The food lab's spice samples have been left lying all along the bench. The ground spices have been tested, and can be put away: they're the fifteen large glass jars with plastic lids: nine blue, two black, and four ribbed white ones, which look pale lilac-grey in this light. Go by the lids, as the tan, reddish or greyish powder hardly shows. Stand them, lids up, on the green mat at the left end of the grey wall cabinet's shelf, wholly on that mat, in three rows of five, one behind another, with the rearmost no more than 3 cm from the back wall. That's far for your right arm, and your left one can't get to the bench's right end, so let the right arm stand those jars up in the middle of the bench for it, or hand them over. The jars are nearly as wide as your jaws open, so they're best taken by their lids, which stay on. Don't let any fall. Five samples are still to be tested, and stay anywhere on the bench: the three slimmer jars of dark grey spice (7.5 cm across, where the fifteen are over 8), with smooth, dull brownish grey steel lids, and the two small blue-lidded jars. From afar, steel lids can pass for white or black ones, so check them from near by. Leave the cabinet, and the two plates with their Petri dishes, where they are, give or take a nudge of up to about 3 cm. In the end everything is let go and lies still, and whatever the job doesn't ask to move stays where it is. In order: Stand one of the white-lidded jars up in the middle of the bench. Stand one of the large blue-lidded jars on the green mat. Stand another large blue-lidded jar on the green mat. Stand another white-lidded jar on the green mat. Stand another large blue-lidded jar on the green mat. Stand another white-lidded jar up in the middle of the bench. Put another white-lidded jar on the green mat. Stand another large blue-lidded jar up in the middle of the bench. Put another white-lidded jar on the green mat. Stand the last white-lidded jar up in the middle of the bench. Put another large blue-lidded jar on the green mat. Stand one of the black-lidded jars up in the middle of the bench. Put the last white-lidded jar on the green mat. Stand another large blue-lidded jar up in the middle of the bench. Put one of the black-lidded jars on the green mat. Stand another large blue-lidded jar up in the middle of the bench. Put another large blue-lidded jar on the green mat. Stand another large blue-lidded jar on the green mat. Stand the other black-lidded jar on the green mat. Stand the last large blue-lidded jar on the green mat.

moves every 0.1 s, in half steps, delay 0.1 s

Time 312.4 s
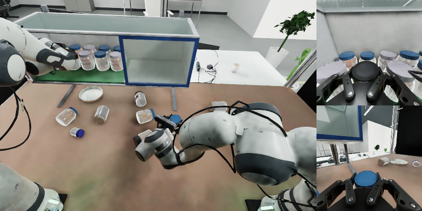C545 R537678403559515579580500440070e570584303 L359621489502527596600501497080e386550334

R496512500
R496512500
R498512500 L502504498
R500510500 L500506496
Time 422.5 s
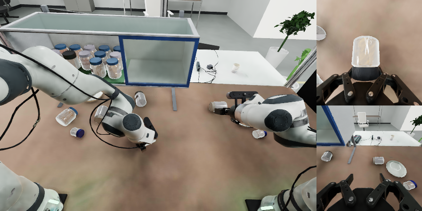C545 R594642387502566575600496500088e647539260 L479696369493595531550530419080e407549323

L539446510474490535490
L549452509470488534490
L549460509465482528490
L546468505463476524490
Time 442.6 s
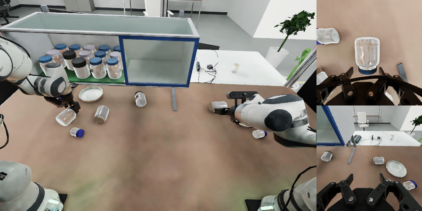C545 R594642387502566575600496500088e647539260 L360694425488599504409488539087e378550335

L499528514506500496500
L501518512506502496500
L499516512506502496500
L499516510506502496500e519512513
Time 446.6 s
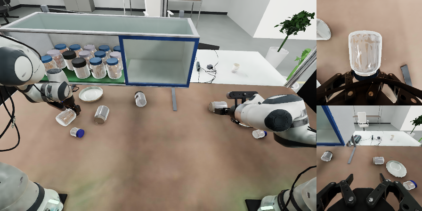C545 R594642387502566575600496500088e647539260 L359700427490599507409488539070e385555340

L500502500498500500492
L500502500498500500492
hold
hold
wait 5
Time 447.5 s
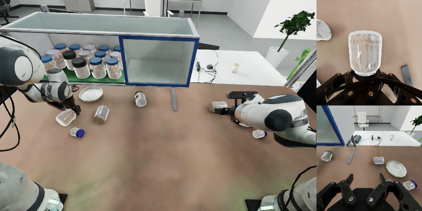C545 R594642387502566575600496500088e647539260 L359700427490599506409489539070e385555340

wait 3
L498502504
L498502504
L498502504
L498490504
L498480502502500500490
L498458502508500496490
L498436502512502491490
L498416498521502483490
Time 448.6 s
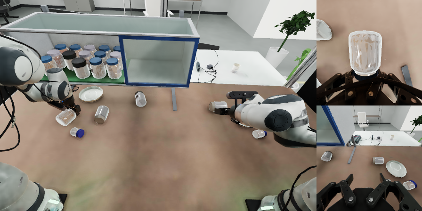C545 R594642387502566575600496500088e647539260 L359698428491599507409489539070e383553338

L498404492527504474490
L497404482534504468490
L495408476538502466490
L494416472540502468490
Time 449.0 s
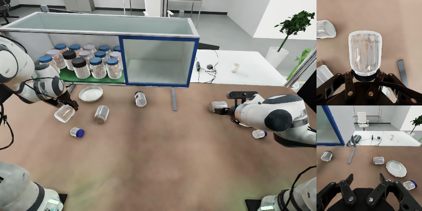C545 R594642387502566575600496500088e647539260 L360689429506598519408498539070e379549332

L492422472540500470490
L493424476541498474490
L489424479539496476490
L487414477541494476490
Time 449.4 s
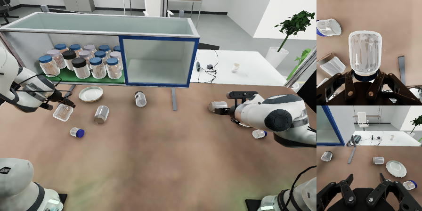C545 R594642387502566575600496500088e647539260 L360681428523590537408507539070e373544324

L491404474541494474490
L490384470545492476490
L490368466547488477490
L490348462547486483490
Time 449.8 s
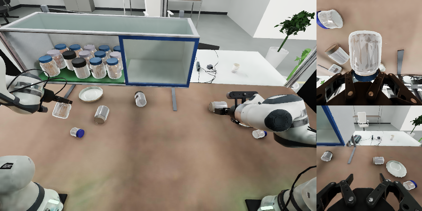C545 R594642387502566575600496500088e647539260 L359669428534576556408513538070e372540314

L492334456547484485490
L491324452546484491490
L491322450544484496490
L493322452542484500490
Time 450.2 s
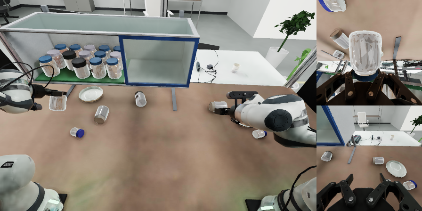C545 R594642387502566575600496500088e647539260 L359647426534559573407512534070e375536298

L493326454540484502490
L492330466542482502490
L491334476542482502490
L492350496542482502490
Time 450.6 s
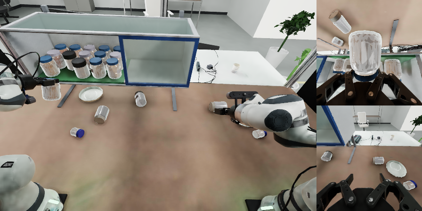C545 R594642387502566575600496500088e647539260 L358622425529542586405506530070e380536280

L493366512538482502490
L496390542536482502490
L496406568536482500490
L495432586534482500490
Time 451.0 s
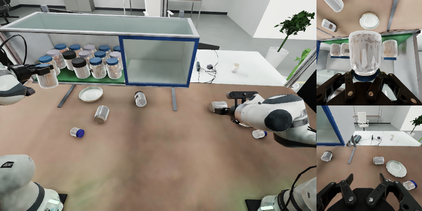C545 R594642387502566575600496500088e647539260 L359603430523523595403502523070e381537274

L493460599530482500490
L488500605522482501490
L486528607518482499490
L480532579510486499490
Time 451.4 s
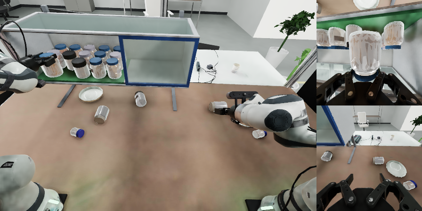C545 R594642387502566575600496500088e647539260 L361598443516506599401501516070e380536283

L480538571506488502490
L477534561504490502490
L481528557504492502490
L485524551504492502490
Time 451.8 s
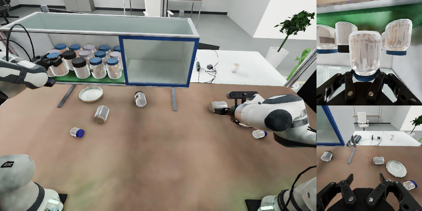C545 R594642387502566575600496500088e647539260 L360604453513503599401501513070e377536296

L486518539502492502490
L486516533500494502490
L487512527
L487510523
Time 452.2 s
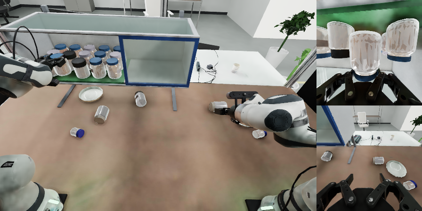C545 R594642387502566575600496500088e647539260 L360607458512502599401501512070e376537302

L487510521
L489510521
L489512521
L489512521
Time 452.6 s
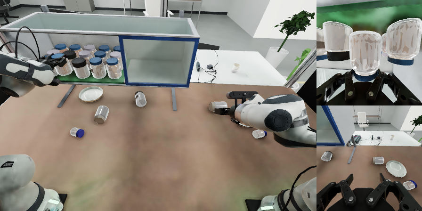C545 R594642387502566575600496500088e647539260 L360608461512502599401501512070e375537305

L489508515
L491506511
L490502505
L490500503
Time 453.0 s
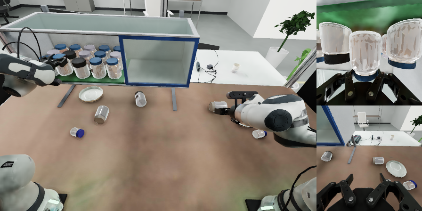C545 R594642387502566575600496500088e647539260 L360610462512502599401500512070e374538307

L490498501
L490498501
L492500500
L494500500
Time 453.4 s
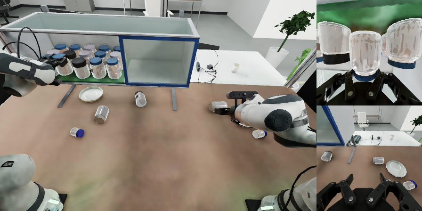C545 R594642387502566575600496500088e647539260 L359609462511502599401500511070e374538307

L496502500
hold
hold
hold
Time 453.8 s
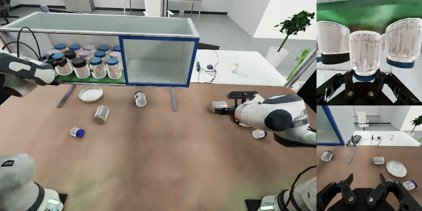C545 R594642387502566575600496500088e647539260 L359609462510502599401500510070e374538307

hold
L498504508504498500490
L499506516510500499490
L501514520512500499490
L501520520512502497490
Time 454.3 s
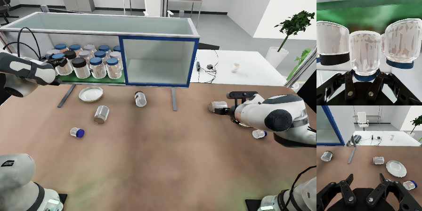C545 R594642387502566575600496500088e647539260 L359610464509499600400500509070e374538310

L499518514510502497490
L498516508508502500490
L498512504
L498510500
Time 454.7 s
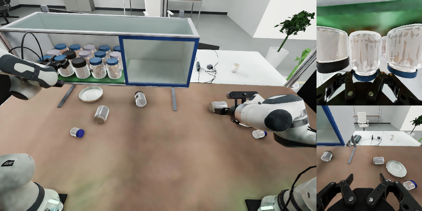C545 R594642387502566575600496500088e647539260 L359614465510498600400500510070e373539313

L500504500
L500506498
L500508498
L500506498
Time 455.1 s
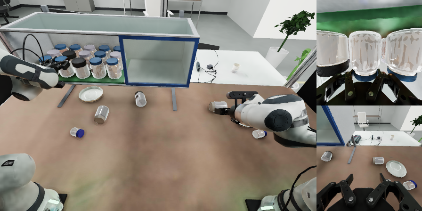C545 R594642387502566575600496500088e647539260 L359616466510498600400500510070e372540314

L500504496
L500502496
L500502496
L500502496
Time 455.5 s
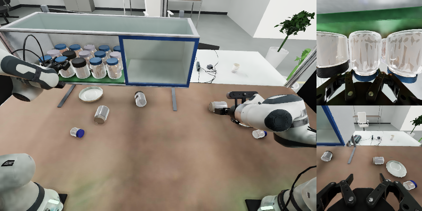C545 R594642387502566575600496500088e647539260 L359616466510497599400500510070e372540315

L500502496
L500502494
L500502494
L502504494
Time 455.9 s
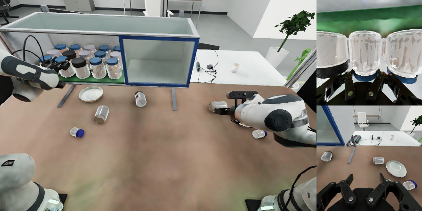C545 R594642387502566575600496500088e647539260 L358615466510495599400500510070e372540315

L504504494
L504504494
L504504494
L504504494
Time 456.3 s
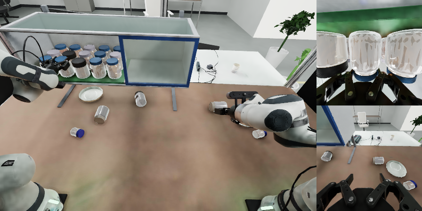C545 R594642387502566575600496500088e647539260 L358615466510494599400500510070e372540315

L504504494
L504504494
L504504494
L504504494
L504504494
L504504494
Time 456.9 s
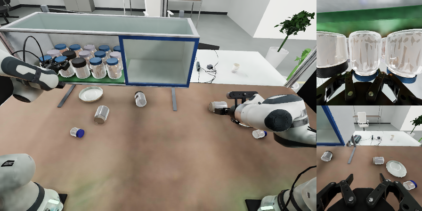C545 R594642387502566575600496500088e647539260 L358615466510494599400500510070e372540315

L504504496
L504504496
L502504498
L502504500
L502504500498500498518
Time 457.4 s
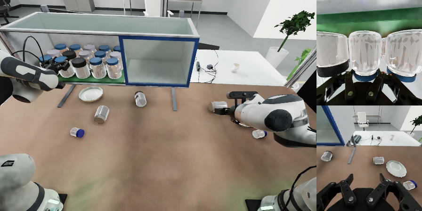C545 R594642387502566575600496500088e647539260 L358615465510495599400500510070e372540314

L502504500498500498518
L502504500498500498518
L500500502498500500509
L498490506
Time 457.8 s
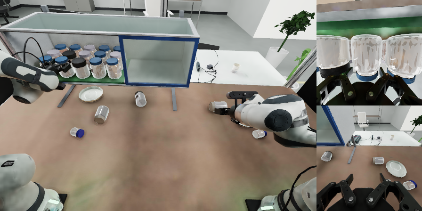C545 R594642387502566575600496500088e647539260 L359618464510496599401500510088e372540314

L496486508
L496486508
L496488508
L496494508
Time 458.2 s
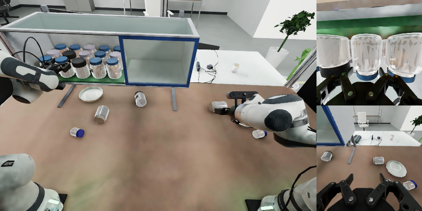C545 R594642387502566575600496500088e647539260 L359616465510496599400500510088e372540314

L498498506
L500502504
L500502492
L499502480
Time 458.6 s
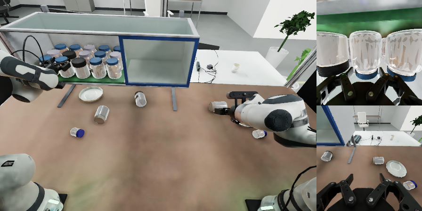C545 R594642387502566575600496500088e647539260 L358616465510496599400499510088e372540313

L500500456
L500498432
L501494408
L502488394
L506484397502504504500
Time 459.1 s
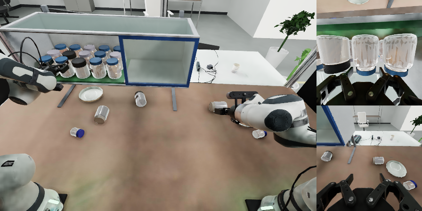C545 R594642387502566575600496500088e647539260 L357616458508498600400499508088e374538308

L511482405502506508500
L513480417503510518500
L514482423503512526500
L510482427502514538500
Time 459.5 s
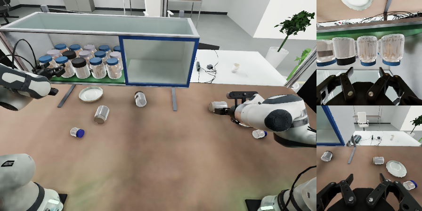C545 R594642387502566575600496500088e647539260 L359614447512499599401493512088e376536298

L508482427503514546500
L508482431501514550500
L508482433501516552500
L509484439499518554500
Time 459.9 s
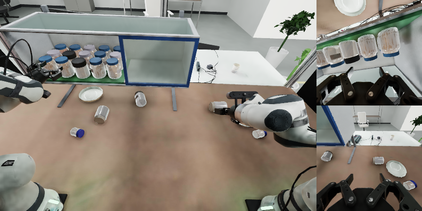C545 R594642387502566575600496500088e647539260 L360612439519503598406471520088e378535290

L507486444497518554500
L505490450497518554500
L506492456497520554500
L506496462497520554500
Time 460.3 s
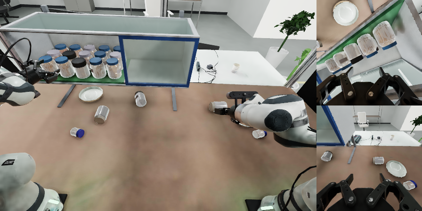C545 R594642387502566575600496500088e647539260 L361609433528513595422446530088e381536282

L506498466495520554500
L506498472497520554500
L507496478499520554500
L505496486503520554500
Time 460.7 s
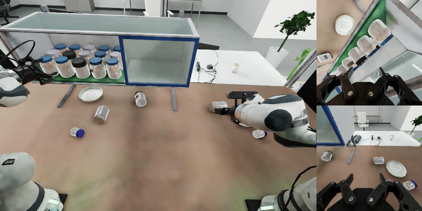C545 R594642387502566575600496500088e647539260 L361609430531522592439430538088e382536278

L503498490505520554500
L504500492507518556500
L504502494509518556500
L506502494509518552500
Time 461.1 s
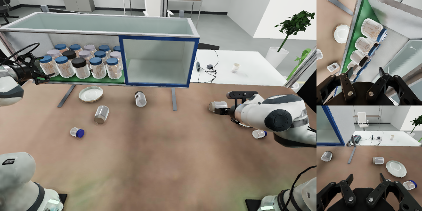C545 R594642387502566575600496500088e647539260 L361608429532528590463416539088e384536276

L506500494509518548500
L504500494509516546500
L504500494508514544500
L504502494508516544500
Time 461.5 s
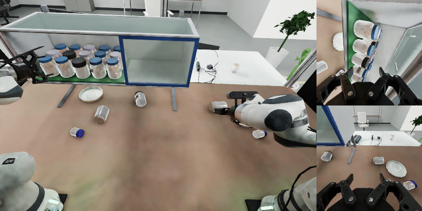C545 R594642387502566575600496500088e647539260 L361607429532531590485408537088e385536276

L506502494507516546500
L506502494505516548500
L506502494503516550500
L506502494503516548500
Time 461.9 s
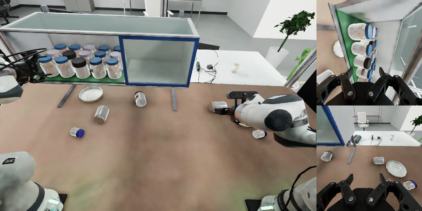C545 R594642387502566575600496500088e647539260 L361607429530535588508407535088e386537275

L506502494503516548500
L506502494501516548500
L506502494501516548500
L506500494503518550500
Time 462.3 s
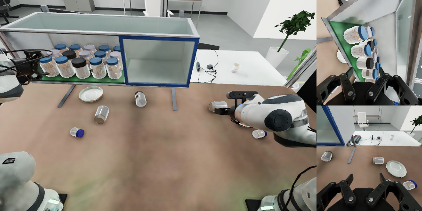C545 R594642387502566575600496500088e647539260 L361606429527541587532411533088e387537274

L506500492503520552500
L504500492505522554500
L504498492505524554500
L504498492505524554500
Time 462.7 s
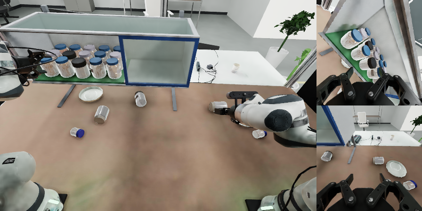C545 R594642387502566575600496500088e647539260 L361604428523545586556421526088e388537272

L505498490507524552500
L505498490507524552500e530506492
L505498490507524554500e530506492
L505500490507524554500
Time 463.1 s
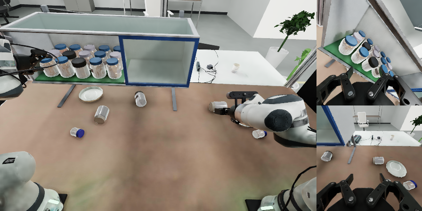C545 R594642387502566575600496500088e647539260 L362602428520547586576438516088e390538271

L505500488509524554500
L505500488509524552500
L505502488509524552500
L505502486509524552500
